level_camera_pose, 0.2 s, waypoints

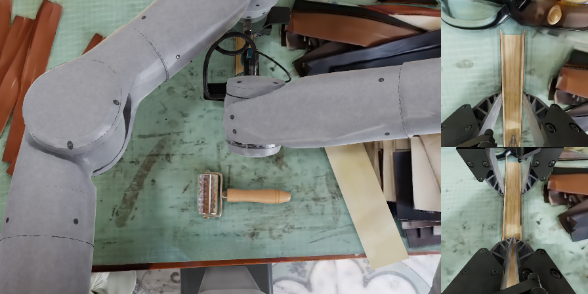R 44 888 251, 1 91 42, 100 0 -3, 0. L 43 895 339, -1 100 0, 100 1 -1, 33. Camera 909, 0 99 15, 100 0 0
R511722313501591542600500497000 L511724335499600500600501499033

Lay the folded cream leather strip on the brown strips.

R511719313501591542600500497015 L511724335499600500600501499028
